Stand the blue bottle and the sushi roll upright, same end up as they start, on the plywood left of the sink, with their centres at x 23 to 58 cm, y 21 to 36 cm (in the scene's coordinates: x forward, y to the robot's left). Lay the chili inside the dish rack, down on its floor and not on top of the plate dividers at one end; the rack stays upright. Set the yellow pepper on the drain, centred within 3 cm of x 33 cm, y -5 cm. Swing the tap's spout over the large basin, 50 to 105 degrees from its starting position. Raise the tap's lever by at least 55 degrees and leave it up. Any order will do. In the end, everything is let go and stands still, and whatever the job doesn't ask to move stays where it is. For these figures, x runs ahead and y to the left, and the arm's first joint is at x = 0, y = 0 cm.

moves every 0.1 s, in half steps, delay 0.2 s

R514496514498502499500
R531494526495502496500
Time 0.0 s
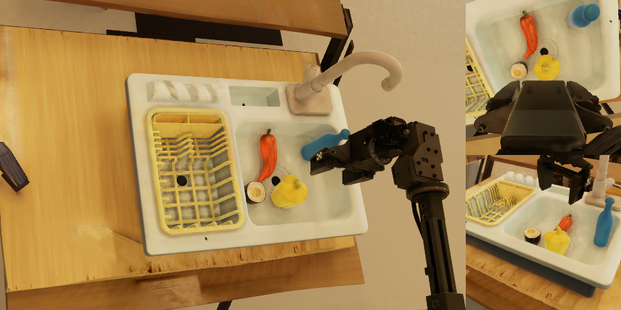C556 R627665318495600498400495506056

R553506555496512492490
R571520577498518490490
R569530573496514492492
R560532560495510493500
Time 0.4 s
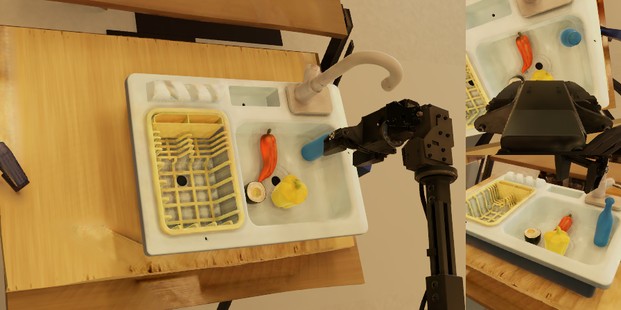C556 R635663330498600503401498512047

R540534536494504495500
R524534518495502496500
R512524505
R510510500
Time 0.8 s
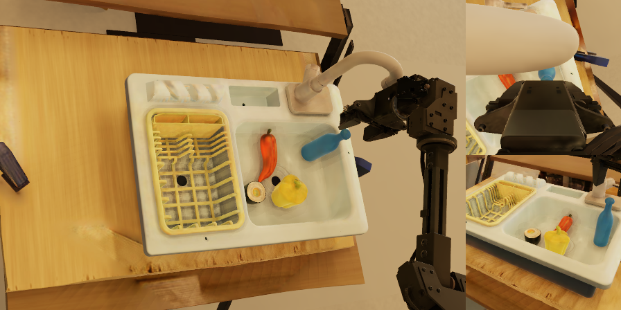C556 R642668339500600502402499518044

R510506498
R508506496
R507506498
R507506498
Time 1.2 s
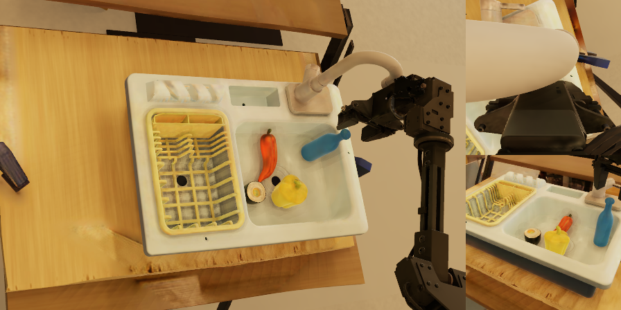C556 R642668339500600502402499518044

R505506497
R504506498
hold
hold
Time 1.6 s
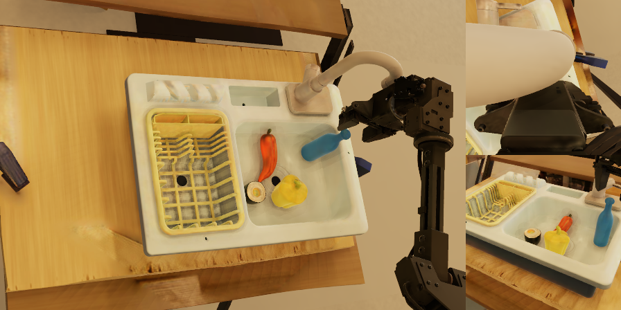C556 R643669339501600502402501518044

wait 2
R493520496
R484536492500498503500
R484542492497498503500
R487538497497500503500
R492520501499500502460
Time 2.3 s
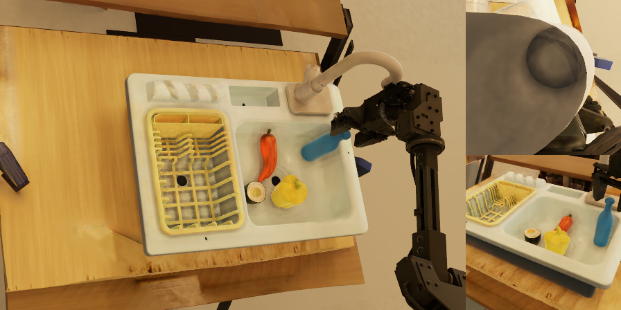C556 R643676339501600500402501518044

R490504500499500502460
R493502499499500502471
R493502499499500502484
R493500499500500503485
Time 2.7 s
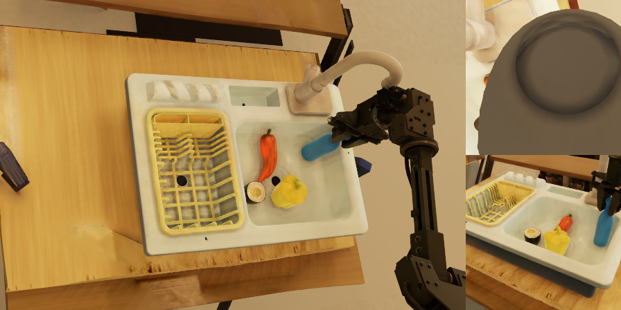C556 R643678338501600500402501517016

R492500501500500503485
R494476501502500501490
R494452501
R497448500503498500490
R496452502
R496468499
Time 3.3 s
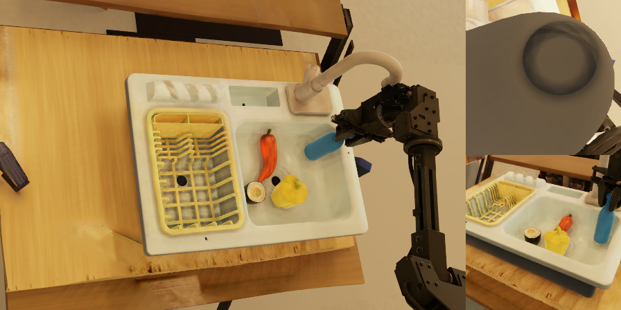C556 R643673339501600500402501518016

R497484500
R496492499
R496492499
R496494499
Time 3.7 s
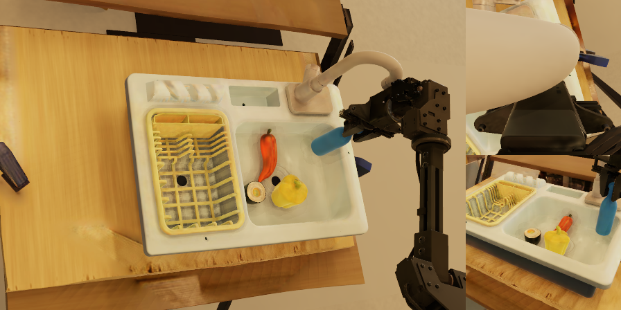C556 R642670339501600500402501517016

R496494499
R498494499
R500494500
R500496500
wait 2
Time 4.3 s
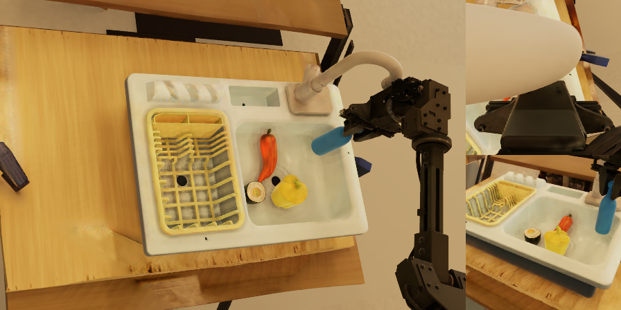C556 R642669338501600501401501517016

hold
R483486489
R468476479497502497490
R432468467500494497490
R401468457503484500490
R383472447503474500490
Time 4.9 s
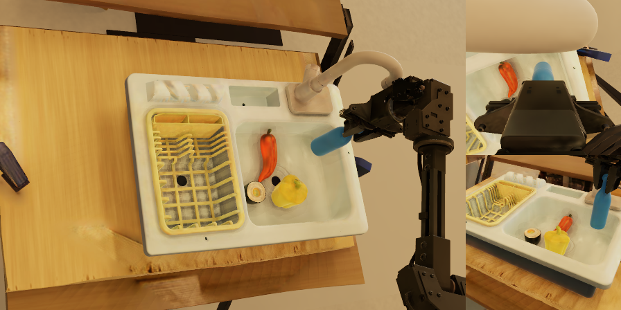C556 R636665335501600500401501515016

R380474445503470500490
R378476443501468498490
R378478440498464499490
R378478440500462500490
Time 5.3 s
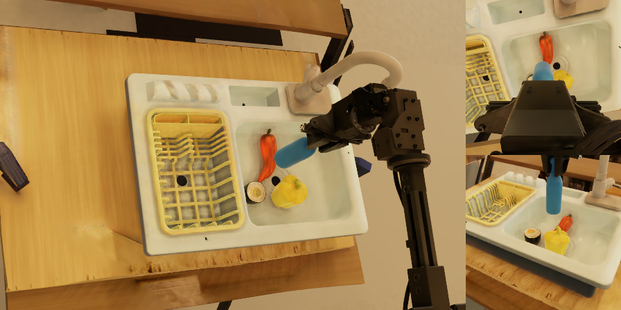C556 R613660324501600501400501495016

R378476443503462500490
R377482442501460498490
R375488444500460497490
R374488442498462499490
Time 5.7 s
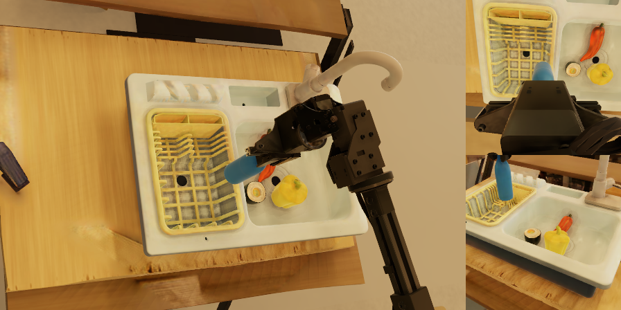C556 R589655313500600501405501468016

R375490441498464499490
R381512446500468497490
R384532448501472498490
R409576456498478499490
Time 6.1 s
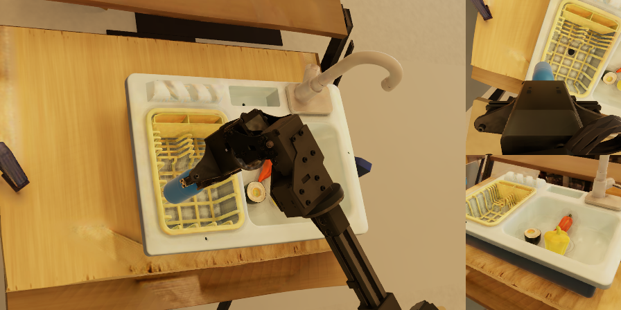C556 R565652302499600502416500445016

R431610461497480497490
R462618474495492496490
R479612485
R492588494
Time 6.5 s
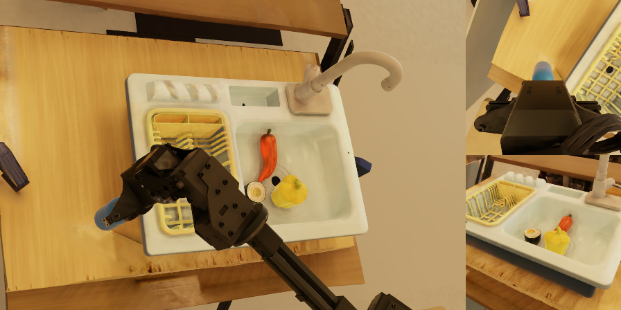C556 R550669294499600501425500434016

R497570497
R500548497
R501530498
R500516500500502500525
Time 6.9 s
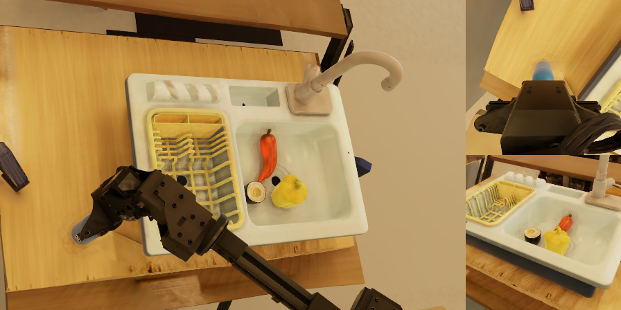C556 R549682294500600500425500434016

R499512502500502500525
R499510502500502500519
R500510500
R499508502
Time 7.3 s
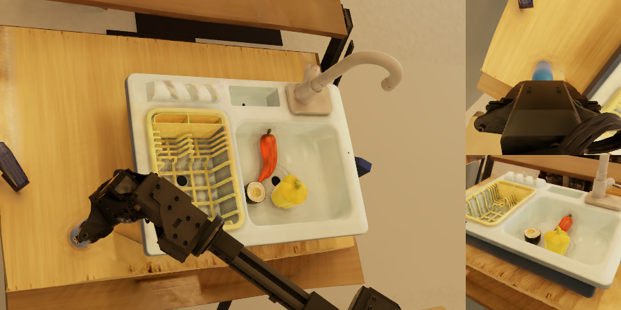C556 R549683294500600500425500434039

R497508500
R500506500
R500504500
hold
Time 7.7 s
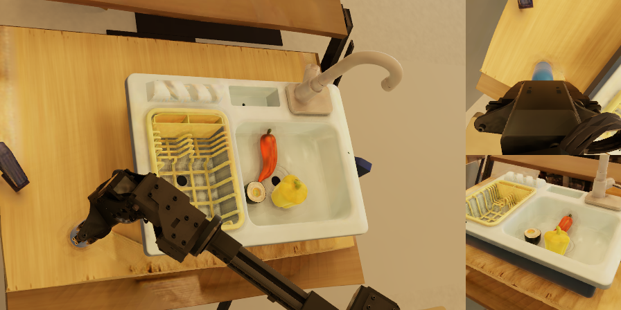C556 R549684294500600500424500435040

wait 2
R500468503502502501500
R503434505503504500500
R515400510503524500500
R526374516504544501500
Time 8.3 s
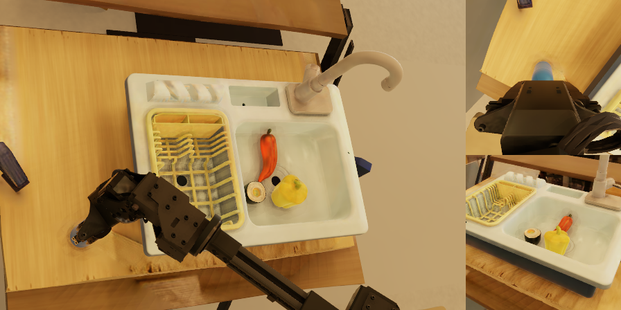C556 R549680294502600499423501436040

R549380525506554502500
R570400532506562502500
R601444542502572501505
R618480549502576501505
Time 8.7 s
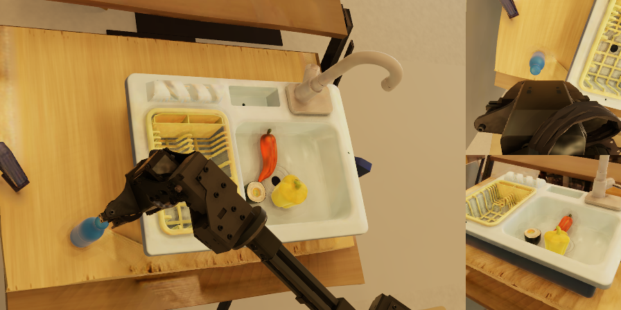C556 R556659295501600499405501467040

R633508550503582500507
R635518550503586500505
R636520545502584501506
R635522547502582501500
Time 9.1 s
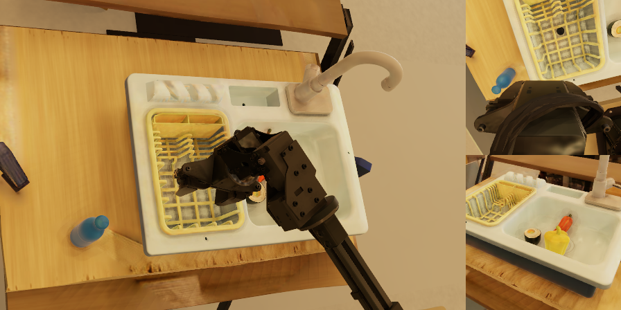C556 R579660303501600498403501524048

R629542545501574498500
R622562541498564499500
R598580529497544497500
R576590521498526499500
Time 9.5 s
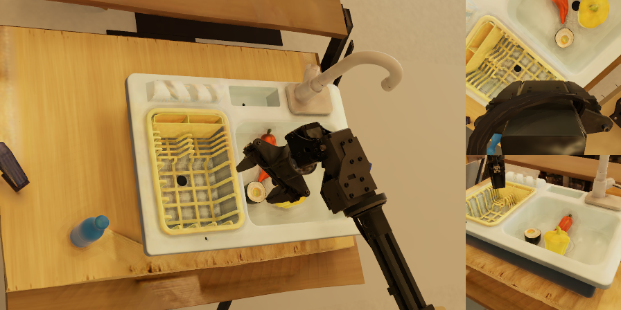C556 R602668312500600500426500568051

R546586507496512499500
R530574501496504499500
R516550500
R510536498
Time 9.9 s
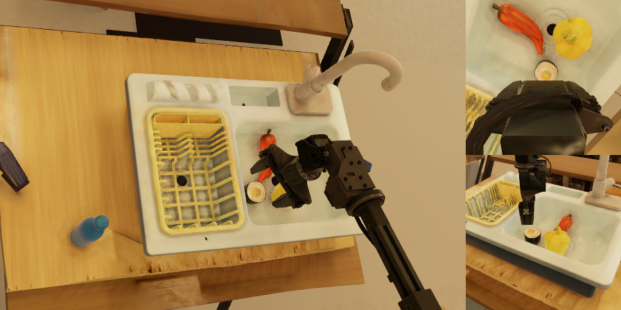C556 R611685316499600500436500577052

R508516499
R508506499
R507500501
R506500502
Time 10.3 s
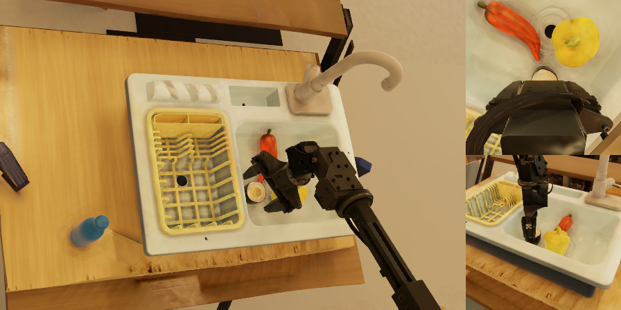C556 R612689315500600499436501577052

R507500501
R507500501
R507500501
hold
hold
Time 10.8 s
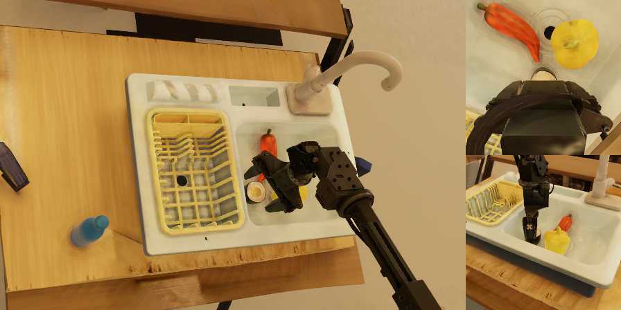C556 R612689315500600499436501577052

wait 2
R497518500
R494536501
R494540498
R495532496
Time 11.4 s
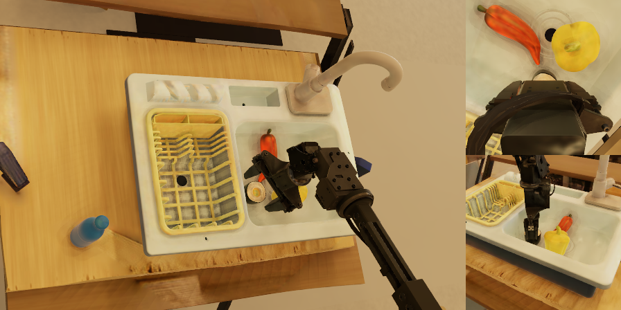C556 R613692316500600500436500577052

R494516498501500498460
R496506499501500498460
R497500500500500500463
R497500500500500500468
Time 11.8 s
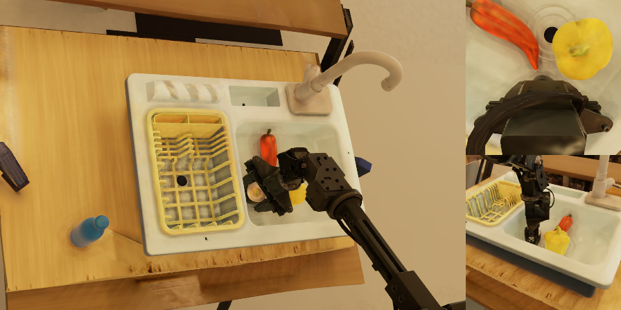C556 R613697316500600499436500576033

R497500500500498497469
R497500500498500499469
R497480500500500500490
R496462502
R497454503503498500490
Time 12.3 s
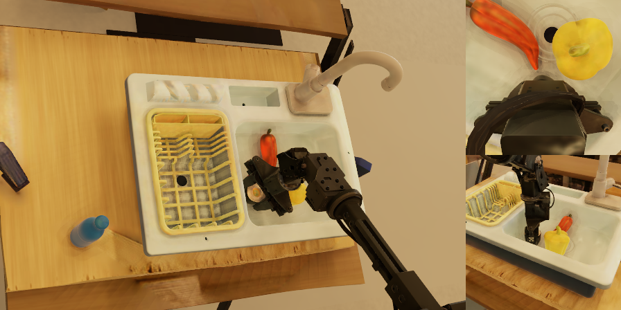C556 R613696315500600498436501576032

R496450505
R497470500
R496486502
R497492500
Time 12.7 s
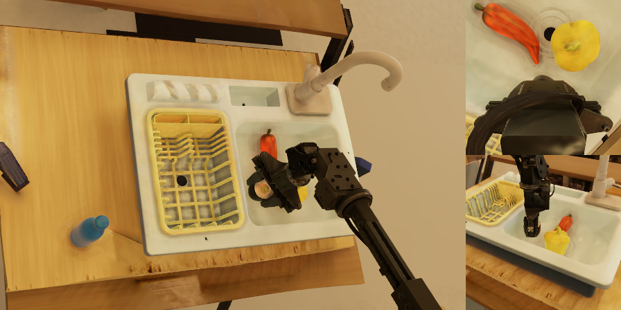C556 R612690316500600500435500576032

R497492500
R497492500
R497492500
R497494500
R500498500
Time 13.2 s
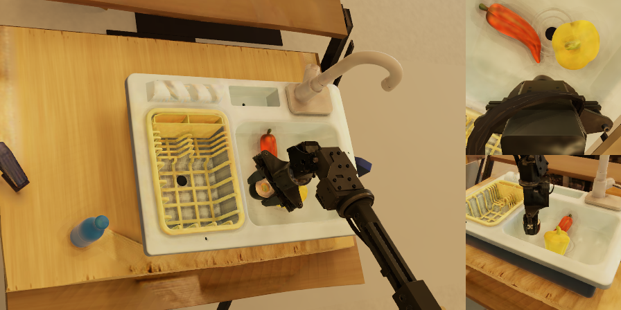C556 R612689316500600500435500576032

hold
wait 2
R497470500
R494442501
R468418504502494501490
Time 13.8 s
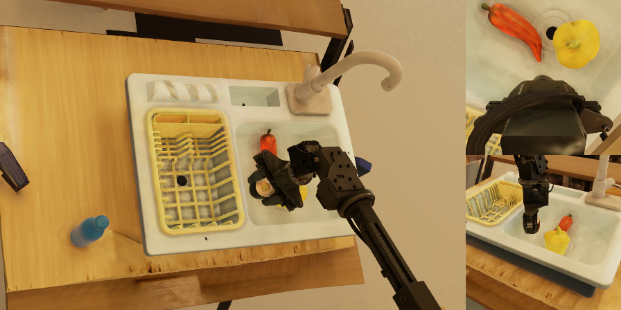C556 R612687315500600498435502576032

R445412504502488501490
R407440506503478500490
R381472506501474498490
R368500502498470499490
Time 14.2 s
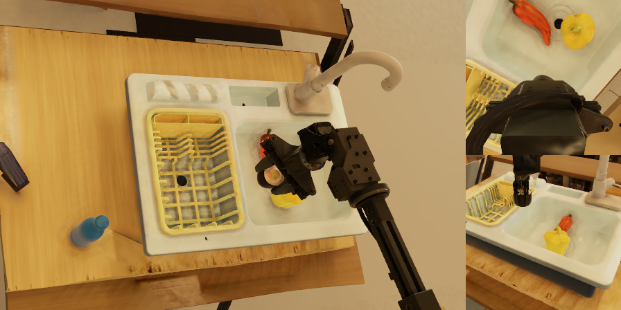C556 R602670316499600500430499571032

R365518500497468497490
R365522500497470497490
R364524499497470497490
R368536500497470497490
